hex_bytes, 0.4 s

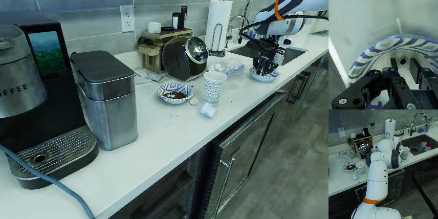R 505 388 925, -1 100 -1, -43 1 90, 26. Camera 404, 1 55 84, 100 -2 0

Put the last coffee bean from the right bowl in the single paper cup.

7FD7FB82F8127F67F9FFF
